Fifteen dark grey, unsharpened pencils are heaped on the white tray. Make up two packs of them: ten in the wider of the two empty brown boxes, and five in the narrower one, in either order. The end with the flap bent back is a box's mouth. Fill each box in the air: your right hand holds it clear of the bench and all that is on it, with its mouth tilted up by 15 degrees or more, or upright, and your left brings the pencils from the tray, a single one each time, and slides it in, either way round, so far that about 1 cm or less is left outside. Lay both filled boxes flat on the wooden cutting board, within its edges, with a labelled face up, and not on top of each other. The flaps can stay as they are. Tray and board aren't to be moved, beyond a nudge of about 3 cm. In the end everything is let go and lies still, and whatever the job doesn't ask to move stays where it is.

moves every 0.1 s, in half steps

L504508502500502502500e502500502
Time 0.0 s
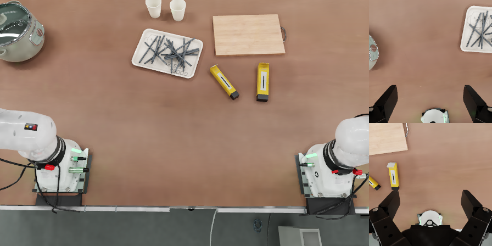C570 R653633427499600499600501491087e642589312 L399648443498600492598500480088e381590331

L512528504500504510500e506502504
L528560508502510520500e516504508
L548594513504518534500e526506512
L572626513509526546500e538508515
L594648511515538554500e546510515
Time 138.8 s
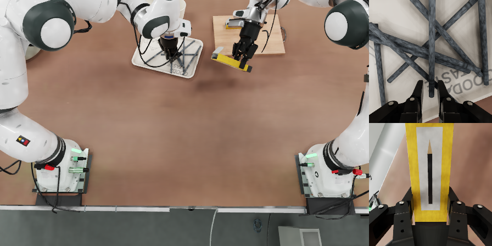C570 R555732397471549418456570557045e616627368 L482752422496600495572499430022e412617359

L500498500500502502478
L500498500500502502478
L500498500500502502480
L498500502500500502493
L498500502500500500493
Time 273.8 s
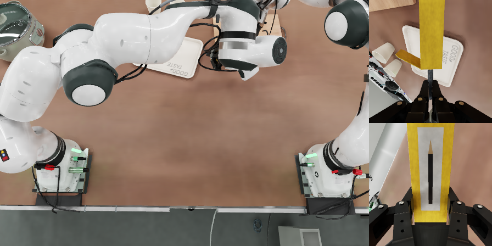C570 R555732397470548418457570557045e616627368 L524709398455574550476544413012e443629334

L516510504498502502515
L508504506
L496496504
L488490504
L468472500
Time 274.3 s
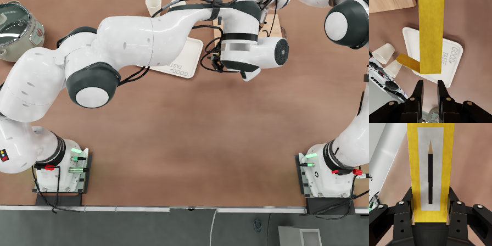C570 R555732397470548418457570557045e616627368 L525709398454574550476544414022e443629334

L448456499
L416436493
L390422485
L380428478494502498500
L386442470492502496500
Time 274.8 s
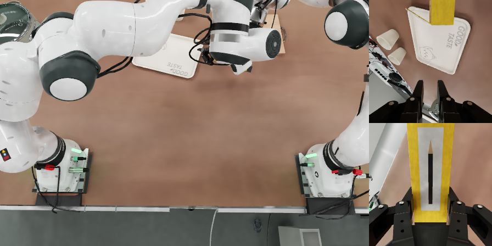C570 R555732397470548418457570557045e616627368 L513696399453571552474545415022e435617333

L395462463490502496500
L419484463490502494500
L434498465490500494500
L446504467490500494500
L452506469490498494500
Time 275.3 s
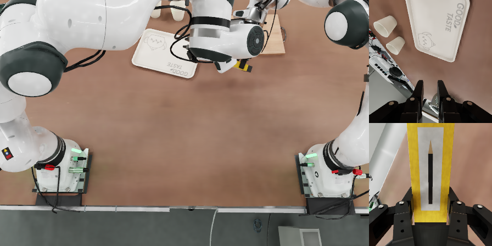C570 R555732397470548418457570557045e616627368 L501690396453571553473545415022e424605329

L458506471490498492500
L464504472490498492500
L470504474490498492500
L472504476490498492500
L474506476490500492500
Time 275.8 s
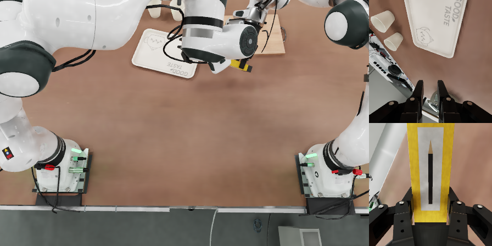C570 R555732397470548418457570557045e616627368 L497688395452570553473545415022e420602327

L474506476490500492500
L474508476490498492500
L480508478490498492500
L484510478490498492500
L488512480490498492500
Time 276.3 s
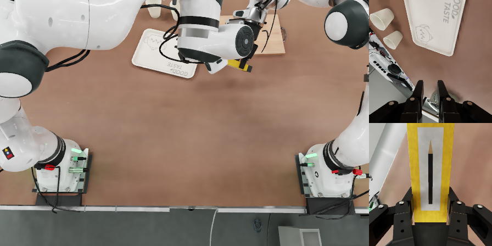C570 R555732397470548418457570557045e616627368 L494687394453570553473545415022e418600326

L490514480490498492500
L492514480490498492500
L492512482490498492500
L492508486492500494500
L492502492496500496500
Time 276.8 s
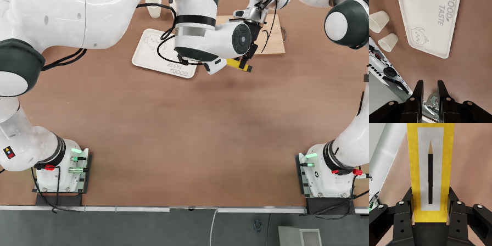C570 R555732397470548418457570557045e616627368 L493689392454574550475543413022e416599326

L496500494
hold
hold
L504502500
L502502502
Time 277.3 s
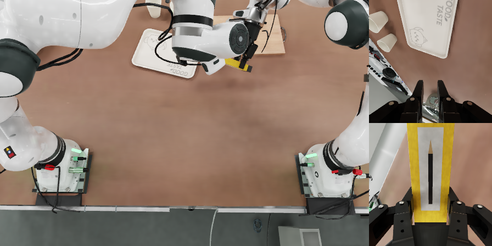C570 R555732397470548418457570557045e616627368 L493689392455574550475543413022e415598326

L502502502
L502502502
L502502502
L502502502
L502502502
L502502502
R504500508504502498490 L502502502
R508500518508504496490 L502502502
R521500538518510490490 L502502502
R529500556528514484490 L502502502
R541496571538516477490 L502502502
R549490577546516471490 L502502502
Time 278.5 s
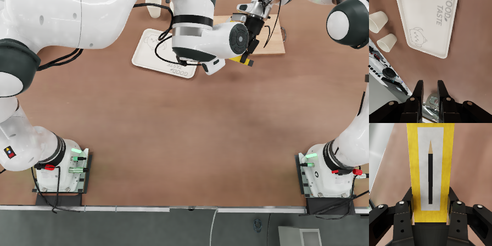C570 R558733408467559426466565567045e617625367 L493689391455574550475543413022e415598326

R543488547536510476490 L504500502
R545488543538510475490 L504500502
R551494547542510473490 L504498502
R544500533534506478490 L504498502
R549500539536506476490 L504498502
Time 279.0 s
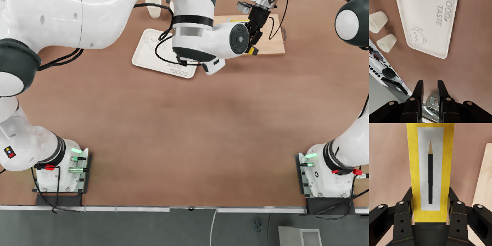C570 R563732420471577443479553582045e618618362 L493689392455574550475543413022e415598326

R553506549540508473490
R545506537534506478490
R549510541536506478490
R553516549540504475490
R547512539534502480490
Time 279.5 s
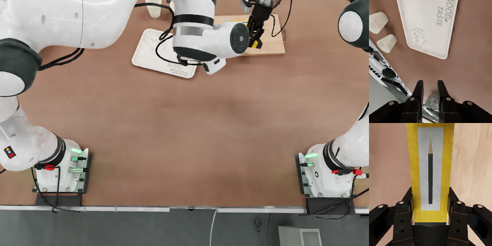C570 R569736432478590462490537592045e617615358 L493689392455574549475543413022e415598326

R547514541536502478490
R551518549540502475490
R545512539534502480490
R545514541536500480490
R549516549540500477490
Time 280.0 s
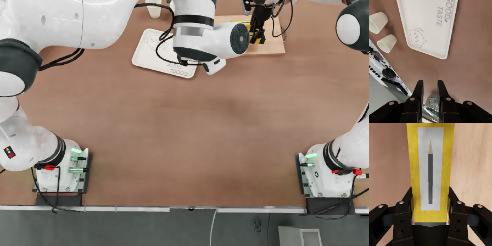C570 R576741442488597481495518598045e615614357 L493689392455574550475543413022e415598326

R543510537534498482490
R534520528530498484490
R530526522526498486490
R526526520522498488490
R520532512516496490490
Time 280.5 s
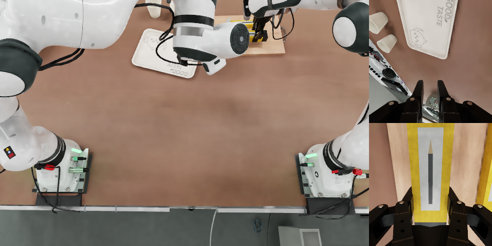C570 R580746449495600496497504600045e613614356 L493689392455574550475543413022e415598326

R516534508510496492490
R512534506508496494490
R512530506508496494490
R510522506508496494490
R508516506508496496490
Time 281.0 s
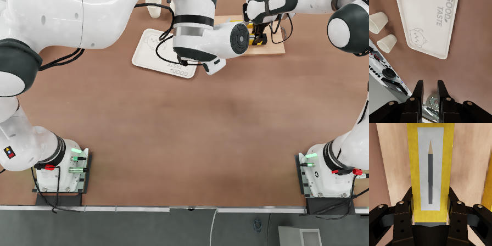C570 R581752449497600497498503600045e612617358 L493689392455574550475543413022e415598326

R506514506508496496490
R504516506508496496490
R504514504506496496490
R504512504506496496490
R502512504506496496490
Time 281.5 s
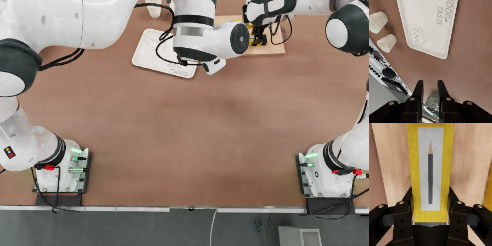C570 R582754449497600498498502600045e611618358 L493689392455574550475543413022e415598326

R502512504506496496490
R502510504506496496490
R502510504506496496490
R502510504506496496490
R504510502506496496490
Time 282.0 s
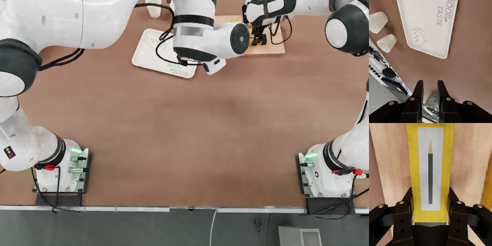C570 R582754450498600499496501600045e611618358 L493689392455574550475543413022e415598326

R504510498
R504510496
R504510494
R504510494
R504510494
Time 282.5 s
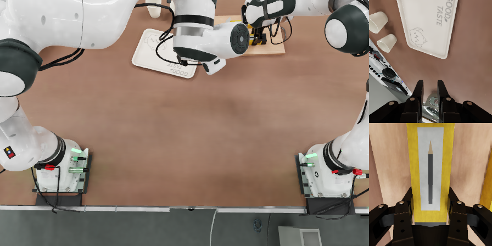C570 R582754450499600500496500600045e611618358 L493689392455574550475543413022e415598326

R504510494
R504510494
R504510494
R504510494500500500520
R504510494500500500520
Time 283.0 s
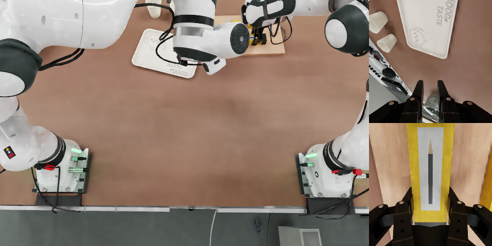C570 R582754450499600500496500600047e611618358 L493689392455574550475543413022e415598326

R504510494500500500520
R504508494500500500515
R500500500
R500500500
hold
hold
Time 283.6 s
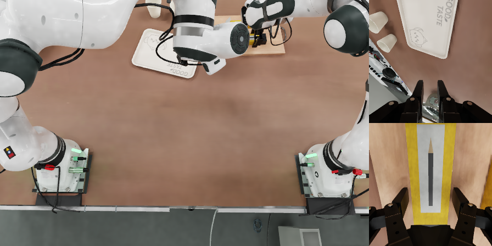C570 R582756450499600501496499600065e610618359 L493689392455574550475543413022e415598326

R500490500
R500480500
R500452500
R500426500
R506392492
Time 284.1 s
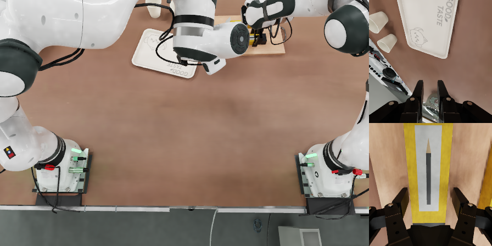C570 R582754451500600502496498600065e611617358 L493689392455574550475543413022e415598326

R514362480
R533350454
R551350429
R547388429
R561398409
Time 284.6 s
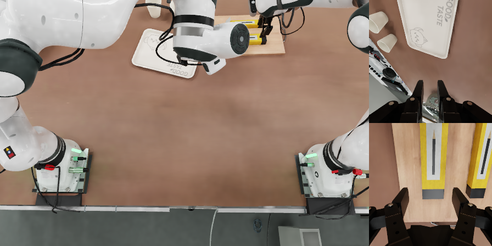C570 R586735448499600503496497600065e617606348 L493689392455574550475543413022e415598326

R571404395
R584396379
R567412399
R567404393
R565408397
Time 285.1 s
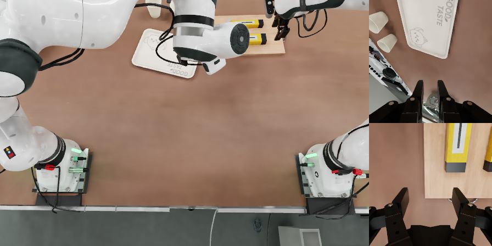C570 R598723434500600502496498600065e627596334 L493689392455574550475543413022e415598326

R569410395
R559420409
R547432423
R531448444
R521462460
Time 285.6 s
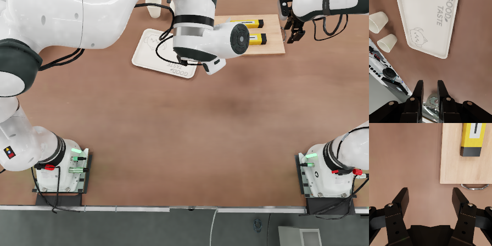C570 R605714424500600502495498600065e635591321 L493689392455574550475543413022e415598326

R514472472
R514474478
R512474480
R510474484
R508478488
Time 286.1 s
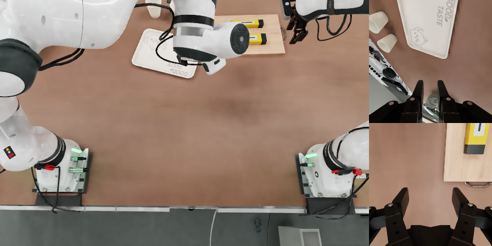C570 R607712421499600500496500600065e636590319 L493689392455574550475543413022e415598326

R504488492
R500496494
R498504498
R498506502
R498506504
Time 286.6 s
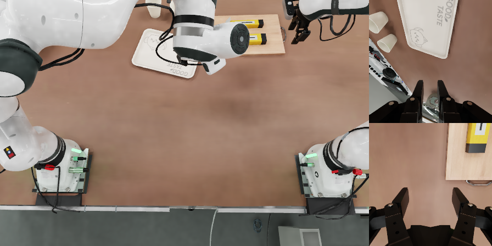C570 R607711420499600500496500600065e638590317 L493689392455574550475543413022e415598326

R498504506
R496504506
R498504506
R498504506
R500504506
R500504506
R500504506
R500504506
R500504506
R498502506
R498500506
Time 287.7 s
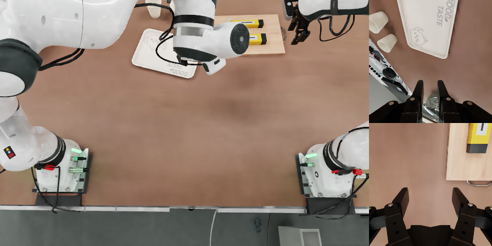C570 R607711420499600500496500600065e638590317 L493689392455574550475543413022e415598326

R498498506
R498498506
R498500504
hold
hold
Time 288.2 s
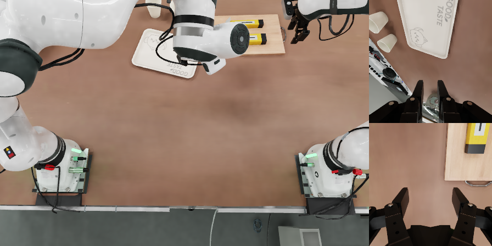C570 R607711421499600500496500600065e637590318 L493689392455574550475543413022e415598326

done
